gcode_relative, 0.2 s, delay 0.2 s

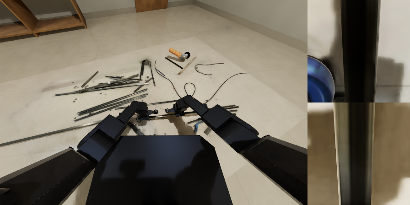R 497 -172 79, 1 -1 -100, 99 11 1, 15. L 468 92 80, 0 1 -100, -99 -11 0, 15. Base. Camera 220 26 751, 50 -1 -87, -1 -100 1

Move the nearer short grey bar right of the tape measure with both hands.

T1 G91 G1 X0.0 Y0.0 Z0.0 A0.0 B0.0 C0.0 S0.0
T2 G91 G1 X0.0 Y0.0 Z0.0 A0.0 B0.0 C0.0 S0.0
M100 (base) 9.7 0.0 -0.4
